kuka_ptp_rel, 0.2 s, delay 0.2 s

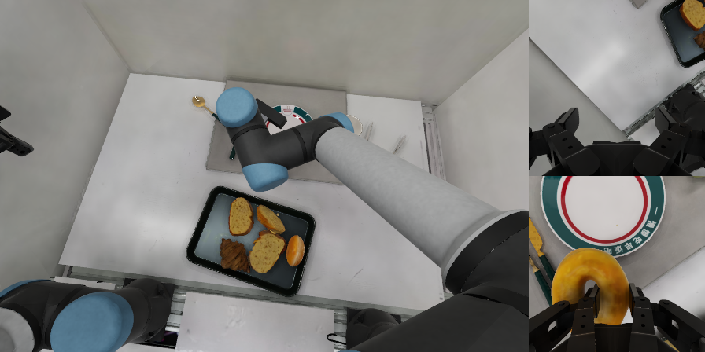R joints -151 -69 108 -133 -102 60, 462 42 103, 16 -15 -97, -53 -85 4, 30. L joints -181 -114 103 -77 -90 40, 305 438 407, -1 -1 -100, -65 -76 1, 85. Camera 151 1 765, 34 4 -94, 12 -99 0

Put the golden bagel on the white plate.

R: PTP_REL {A1 -3.10, A2 2.62, A3 -2.98, A4 -1.94, A5 0.55, A6 1.28}
R: GRIP(30.7)
